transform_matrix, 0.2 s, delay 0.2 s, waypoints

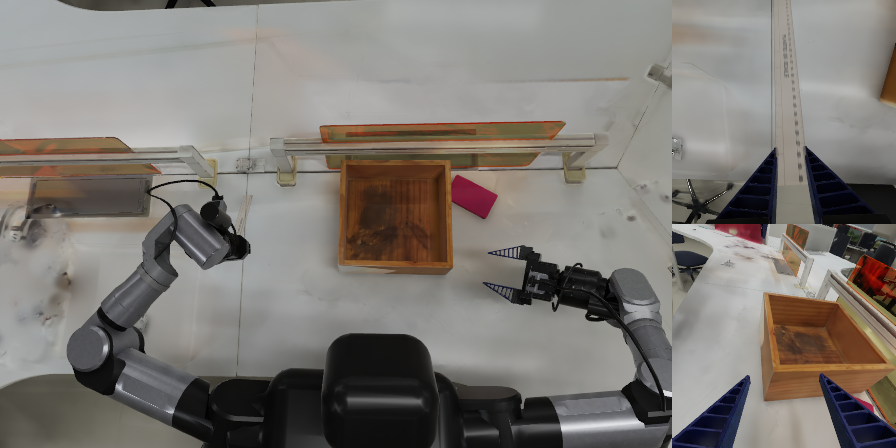R 312 -302 233, 25 91 -34, 96 -17 24, 71. L 341 317 256, 9 1 -100, 9 -100 0, 28. Camera 139 -10 1406, 24 6 -97, 1 -100 -6
right matrix: -0.163 0.955 0.248 0.312 0.382 -0.170 0.908 -0.302 0.910 0.243 -0.337 0.233; gripper: 0.071
left matrix: 0.992 0.093 0.086 0.341 0.092 -0.996 0.010 0.317 0.087 -0.002 -0.996 0.256; gripper: 0.028

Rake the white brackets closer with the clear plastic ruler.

right matrix: -0.164 0.955 0.248 0.312 0.383 -0.170 0.908 -0.302 0.909 0.244 -0.338 0.234; gripper: 0.072
left matrix: 0.991 0.114 0.071 0.400 0.114 -0.993 0.008 0.324 0.072 0.000 -0.997 0.252; gripper: 0.000
